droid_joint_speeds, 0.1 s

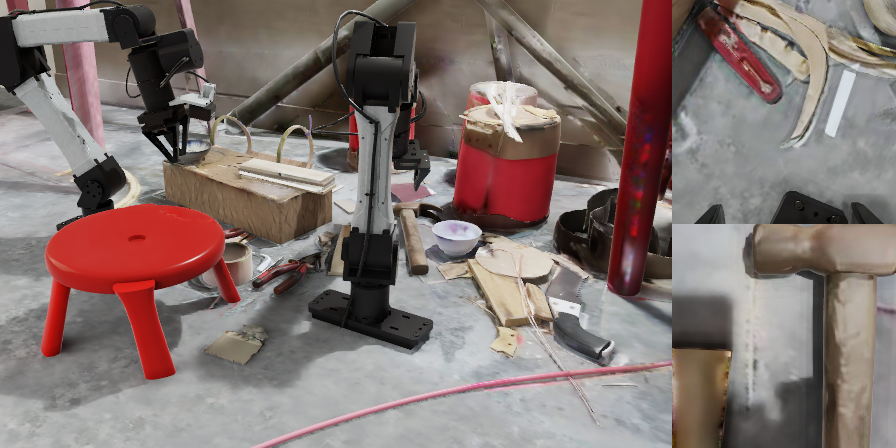R joints 21 95 71 -47 -3 -11, 340 -171 107, 27 16 -95, 53 -85 1, 95. L joints -69 58 63 -81 -1 -4, 67 146 196, 11 -22 -97, -91 -42 0, 44. Camera -866 -771 603, 78 48 -40, 52 -85 0

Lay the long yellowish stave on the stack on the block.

[0.69, -0.97, -1.49, 1.14, 0.39, 0.86, 0.03, 0.00, 0.00, 0.00, 0.00, 0.00, 0.00, 0.55]
